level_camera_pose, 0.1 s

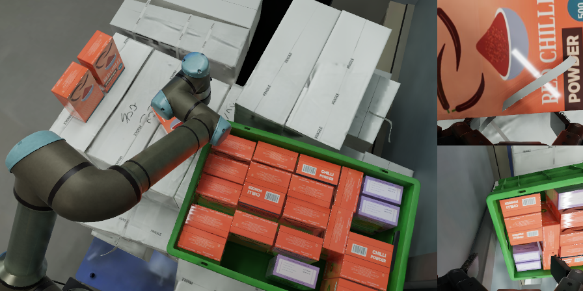R 365 841 -50, 23 88 41, -87 -1 50, 88. L -62 1238 587, 0 100 1, -46 0 89, 88. Camera 1271, 0 93 36, 100 0 0
R591710237523588541413499550088 L485809397500600501454500589088

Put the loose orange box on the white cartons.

L478809393500600501459500591087
